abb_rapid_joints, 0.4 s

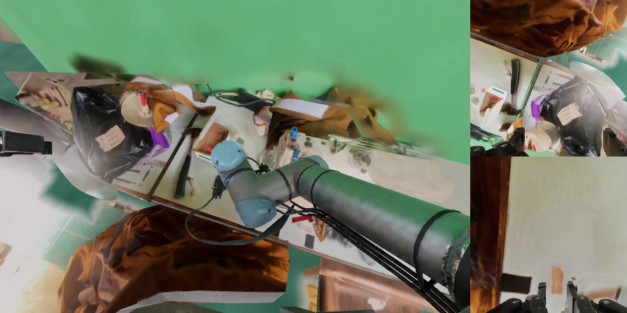R joints 111 -75 121 -129 -102 125, 389 -73 32, -5 -25 -97, 98 -22 1, 26. L joints 72 -126 112 -103 -82 -16, 374 363 421, 47 -1 -88, -2 100 -2, 88. Camera 144 -5 756, 51 -2 -86, -4 -100 0
T_ROB_R: MoveAbsJ [111.1,-74.8,120.9,-128.6,-102.1,125.0], vmax, fine, tool0;
T_ROB_R: g_MoveTo 26.5;
T_ROB_L: MoveAbsJ [72.5,-126.2,112.5,-102.8,-82.2,-16.4], vmax, fine, tool0;
T_ROB_L: g_MoveTo 87.6;

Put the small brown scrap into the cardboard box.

T_ROB_R: MoveAbsJ [110.7,-73.6,121.6,-130.5,-102.1,124.6], vmax, fine, tool0;
T_ROB_R: g_MoveTo 26.4;
